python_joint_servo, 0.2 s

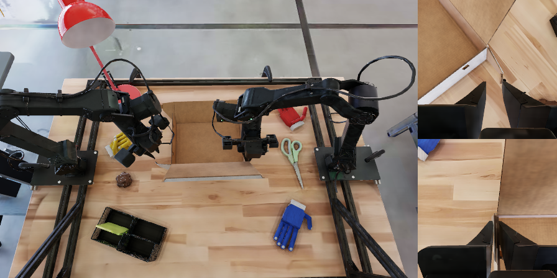R joints -15 110 76 -65 -26 -108, 8 -138 72, -47 -2 -88, -2 100 -2, 5. L joints 16 80 53 -47 22 51, 17 170 115, -29 -35 -89, -78 62 1, 17. Camera -253 8 834, 40 -2 -92, -2 -100 1
right.servo_j([-0.261, 1.911, 1.322, -1.131, -0.455, -1.877])
right.gripper.move(0.005)
left.servo_j([0.276, 1.391, 0.926, -0.819, 0.381, 0.890])
left.gripper.move(0.017)

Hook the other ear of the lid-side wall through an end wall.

right.gripper.move(0.000)
left.servo_j([0.275, 1.373, 0.906, -0.826, 0.386, 0.911])
left.gripper.move(0.016)
